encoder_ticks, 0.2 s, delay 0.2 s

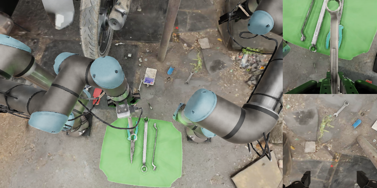R joints 61 -103 89 -95 -71 -41, 510 -452 458, 43 13 -90, -27 96 1, 88. L joints -17 -110 93 -77 -87 -121, 38 42 419, 2 -8 -100, -24 97 -8, 17. Camera -150 -22 1049, 36 1 -93, 4 -100 1
2741,876,3057,968,1235,1578,88,1855,792,3108,1172,1055,671,17

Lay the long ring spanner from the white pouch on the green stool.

2741,876,3057,968,1235,1578,88,1775,979,3007,1124,1067,678,0
